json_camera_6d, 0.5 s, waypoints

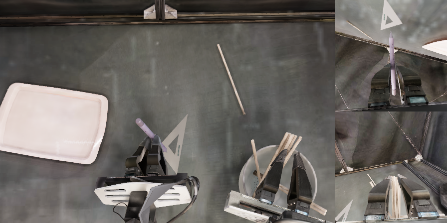R 188 71 533, 30 -89 35, 95 28 -9, 10. L -25 52 608, 13 -68 72, -95 12 28, 8. Camera 703, 0 -29 -96
{"right": {"position": [0.188, 0.071, 0.533], "rotation": [0.017, -0.364, -0.931, 0.954, 0.285, -0.094], "gripper": 0.010}, "left": {"position": [-0.025, 0.052, 0.608], "rotation": [0.280, 0.726, 0.629, -0.952, 0.123, 0.282], "gripper": 0.008}}

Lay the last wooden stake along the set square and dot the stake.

{"right": {"position": [0.174, 0.012, 0.525], "rotation": [0.003, -0.637, -0.771, 0.997, 0.062, -0.048], "gripper": 0.010}, "left": {"position": [-0.025, 0.052, 0.608], "rotation": [0.280, 0.726, 0.629, -0.952, 0.123, 0.281], "gripper": 0.000}}
